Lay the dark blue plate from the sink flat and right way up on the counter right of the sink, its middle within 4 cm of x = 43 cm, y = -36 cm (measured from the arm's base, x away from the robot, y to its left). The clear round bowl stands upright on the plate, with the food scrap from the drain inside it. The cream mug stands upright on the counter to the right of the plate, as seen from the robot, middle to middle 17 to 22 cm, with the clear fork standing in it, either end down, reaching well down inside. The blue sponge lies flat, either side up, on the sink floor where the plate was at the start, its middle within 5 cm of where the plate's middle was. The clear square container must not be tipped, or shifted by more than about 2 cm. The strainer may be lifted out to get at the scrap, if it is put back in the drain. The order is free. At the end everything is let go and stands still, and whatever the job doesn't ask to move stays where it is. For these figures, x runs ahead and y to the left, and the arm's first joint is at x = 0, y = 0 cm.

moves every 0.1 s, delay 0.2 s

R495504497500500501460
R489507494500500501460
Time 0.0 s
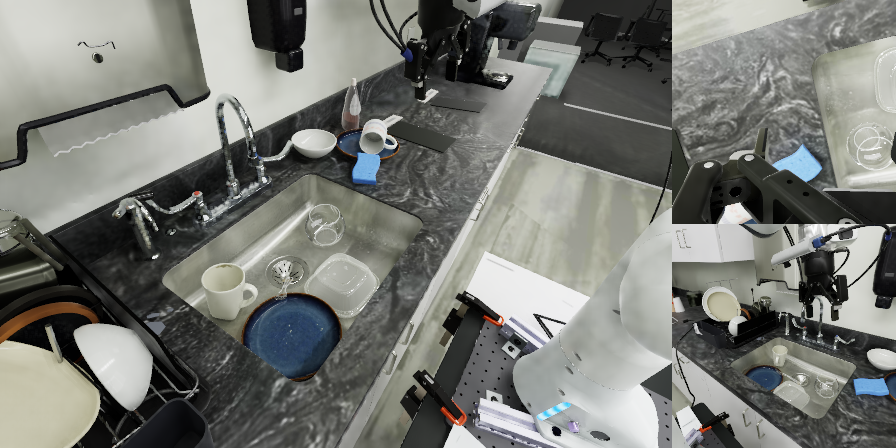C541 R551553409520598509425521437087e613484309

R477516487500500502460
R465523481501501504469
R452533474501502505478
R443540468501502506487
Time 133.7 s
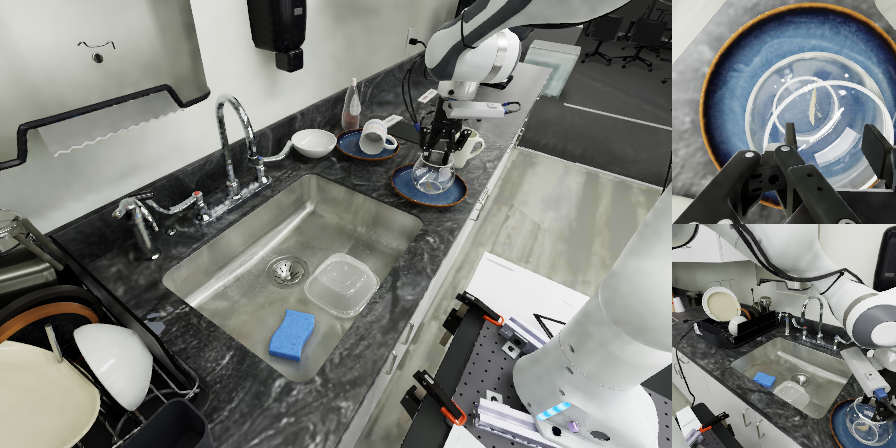C541 R574611444495599491401493484052e597492344

R497504508502501502535
R498505506502501501535
R499505506502500501535
R499505506501500501535
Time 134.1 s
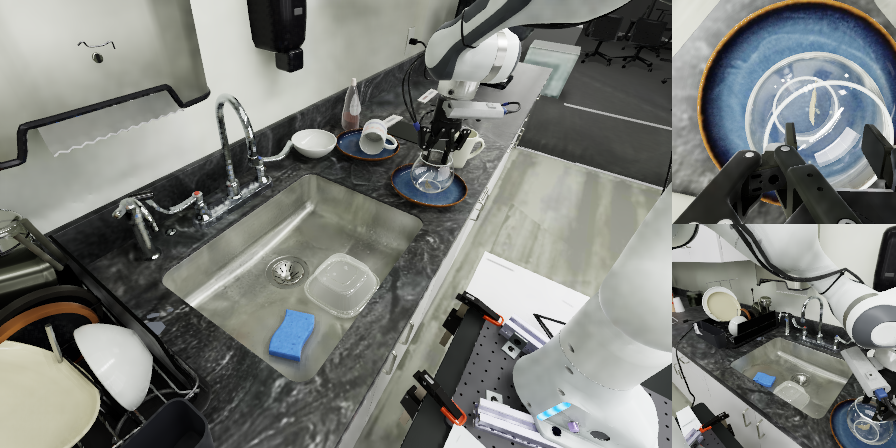C541 R573611444494599492401493485052e597492344

R499504505501500501535
R499504505501501501535
R499504505501501500535
R499504505501501500535
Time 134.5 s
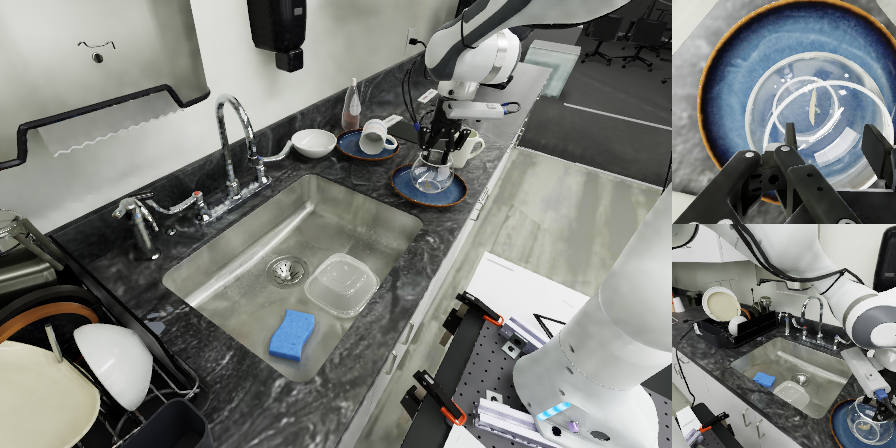C541 R573611444494599492402493484052e597492344

R499504505501501500535
R499504505501501500535
R499504505501501500535
R499504505501501500535
R499503504501501501535
R498502503500501501535
R499500502500501501535
R499500502500500500535
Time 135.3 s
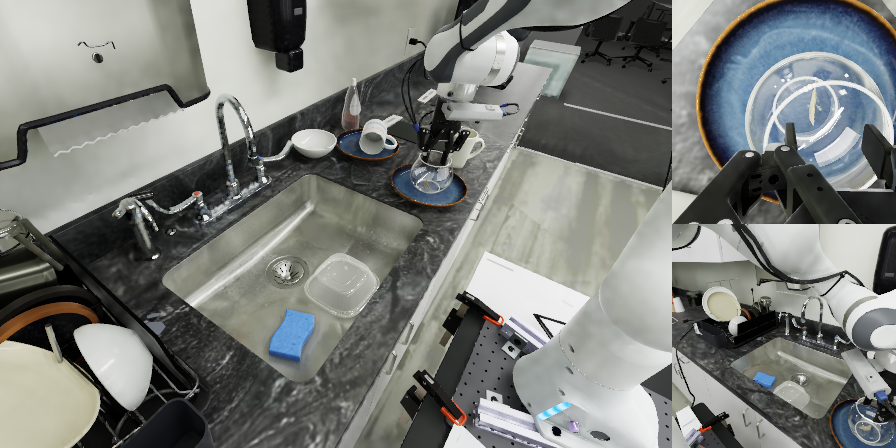C541 R573612445494600493401493484052e596492345

R499500502500500500535
R500500502500500500535
R500500502500500500535
R499500502500500500535
R499500502500500500535
R500500502500500500535
R500500502500500500535
R499500502500500500535
R500500502500500500480
R499500502500500500480
R499500502500500500480
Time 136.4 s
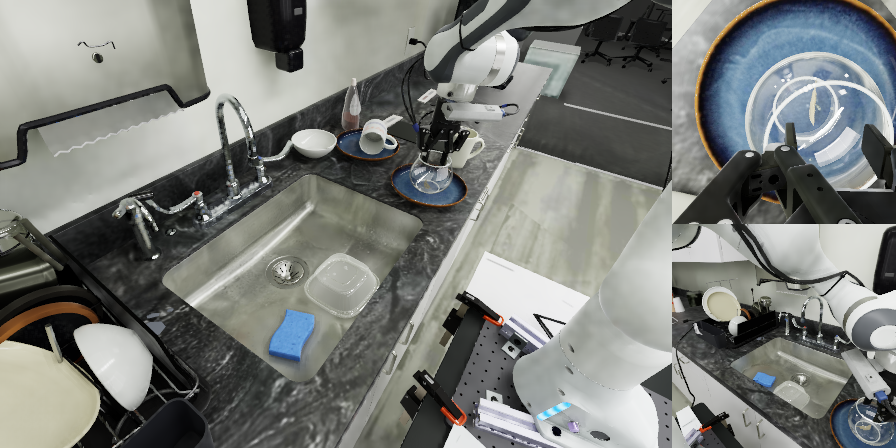C541 R573612445494600493401492485052e596492345

R499500502
R500500502
R499500502
R500500502500500500484
R500500502500500500492
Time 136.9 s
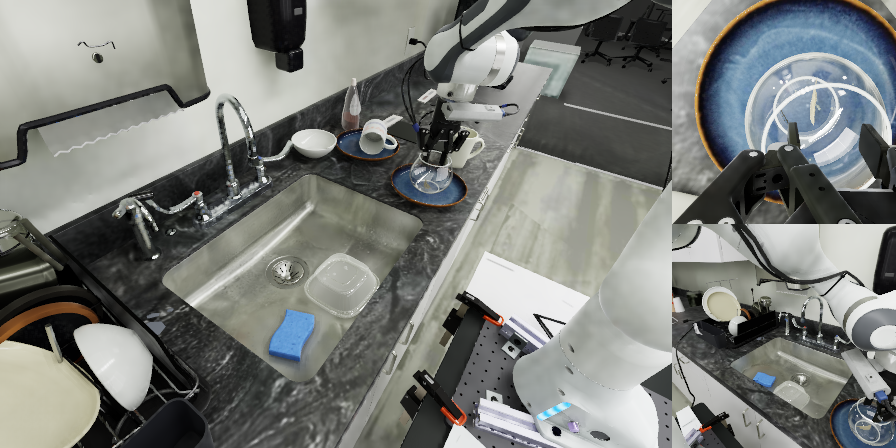C541 R573612445494600493401492485039e596492345

hold
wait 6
R500495500
R499488500
R500473499
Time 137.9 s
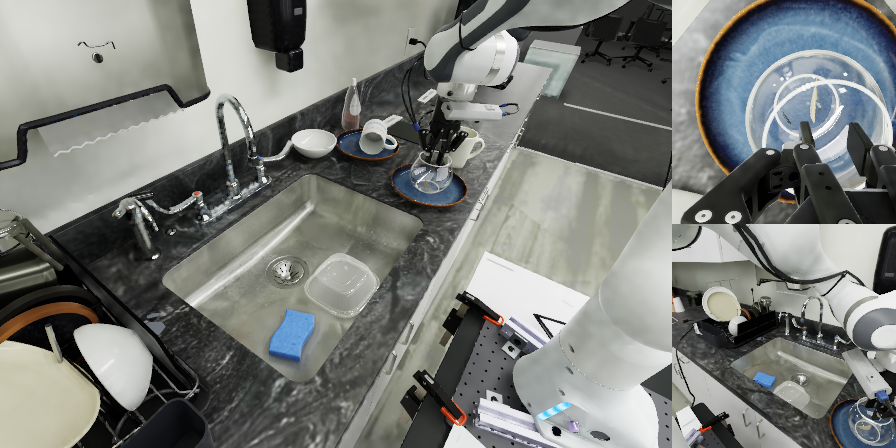C541 R573612446494600493401493485031e596492345

R500460497
R505442500500496499500
R509428504501491498500
R516422511503484496500
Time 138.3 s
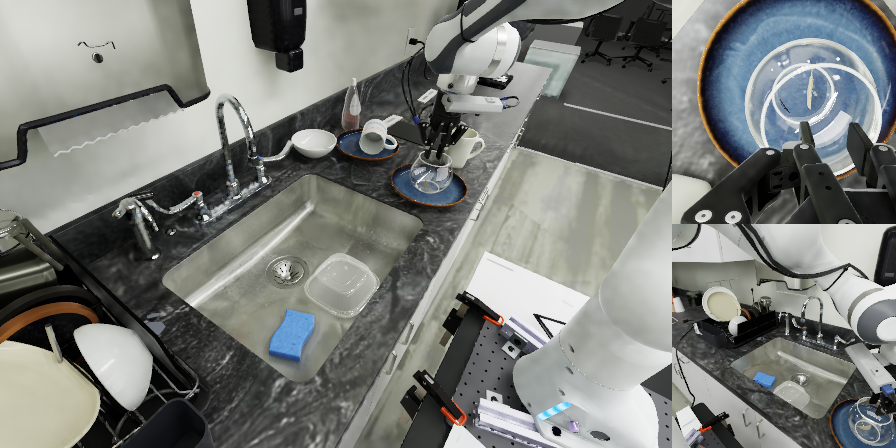C541 R572604449493600494402492484031e597491344

R521423517504478495500
R523434518504478495500
R522445518503479495500
R518461513502484495500
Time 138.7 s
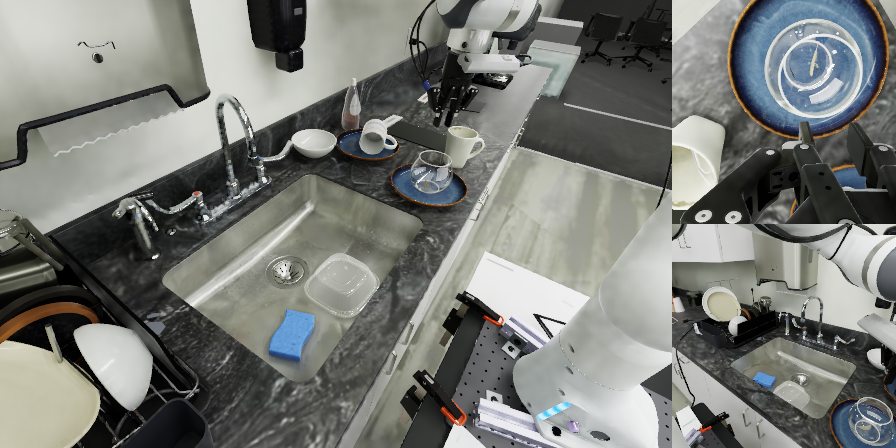C541 R576582455496600498406495466031e600490340

R514472509501487495500
R510484504500492496500
R507493500499495496500
R506498498498498497500
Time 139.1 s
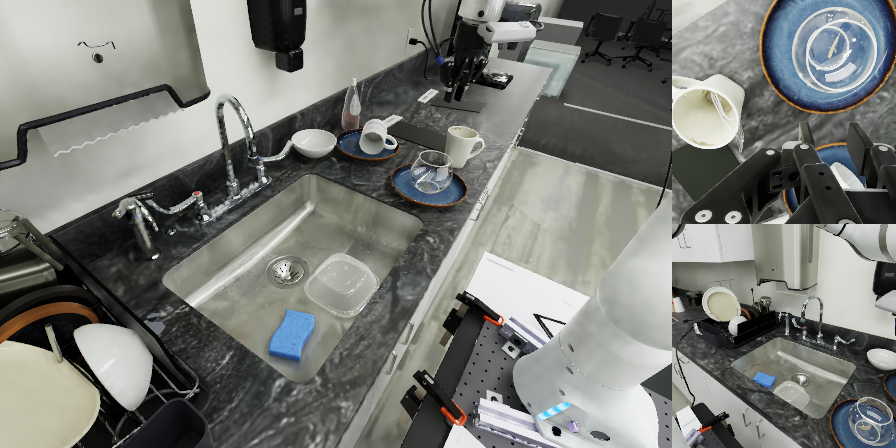C541 R579571459497600502411498454031e600490340

R506500498498498497500
R506499498498499497500
R506499497498499497500
R506498497498499497500
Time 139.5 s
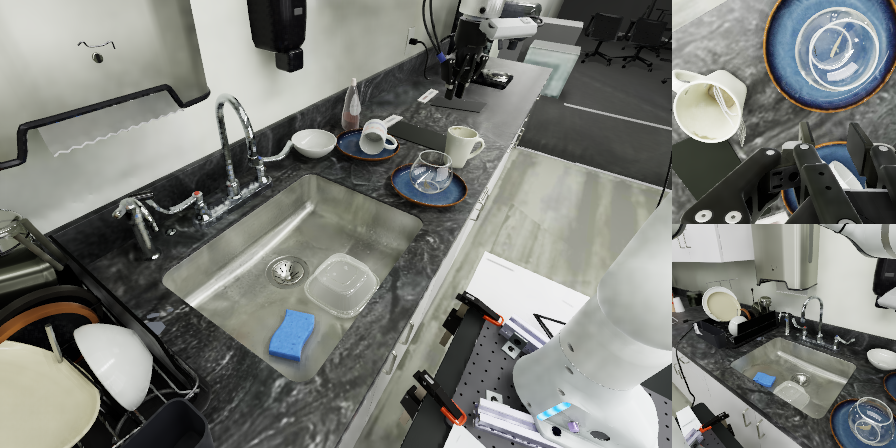C541 R579571460498600501412499453031e600490340

R506498497499499497500
R506498497499499497500
R506499497499499497500
R506499497499499497500
R505499497
R505499497
R505499497499499498540
R505499497499499498540
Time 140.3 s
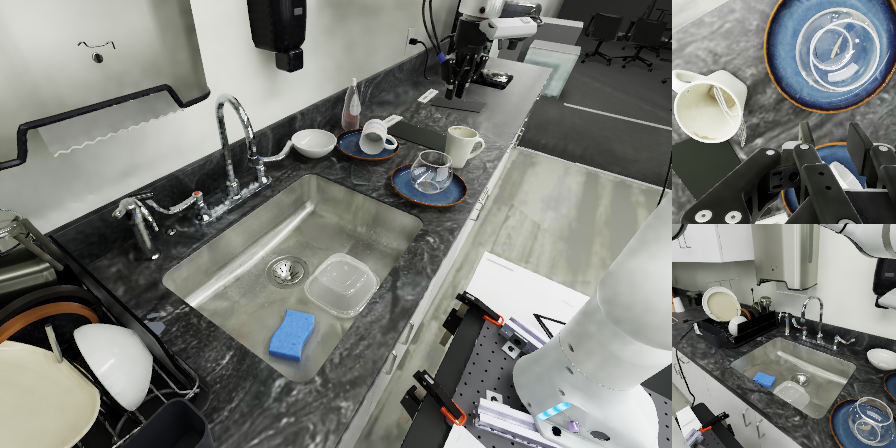C541 R579571460498600501412499452031e600490341

R505499497499499498540
R505499497499499498540
R505499497499499498537
R505499497499499498528
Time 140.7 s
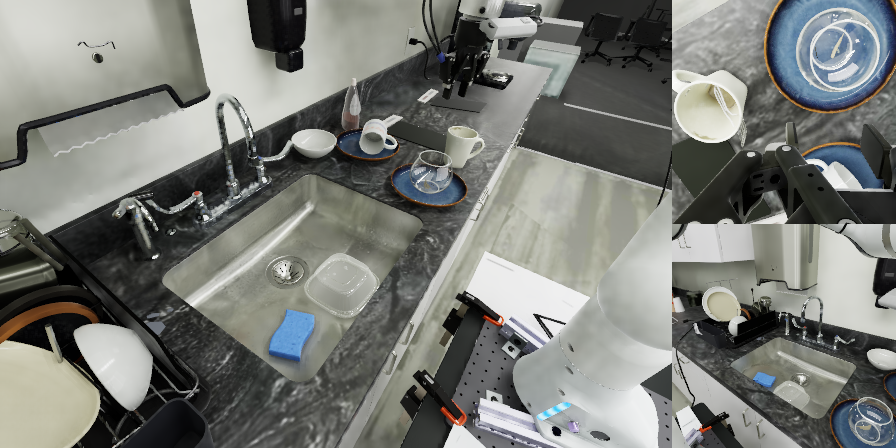C541 R579571460498600501412499452059e600490341

R504498497499500498520
R502498498499500499511
R501498499
hold
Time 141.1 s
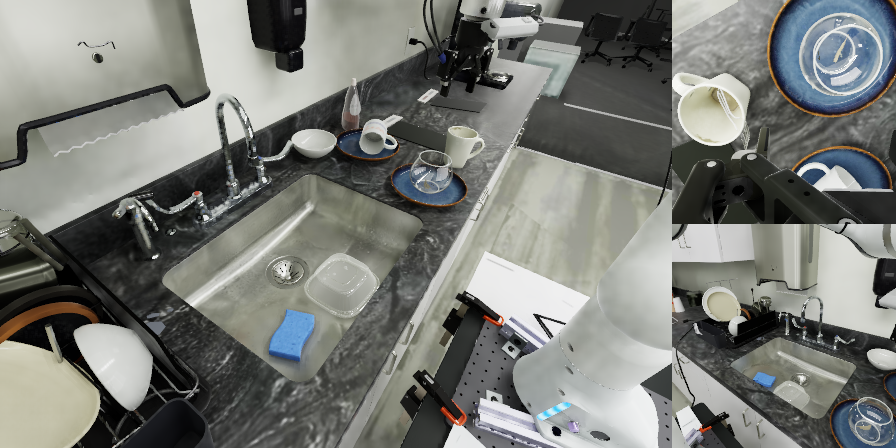C541 R581571459499600500412500452087e600490341

hold
hold
hold
hold
hold
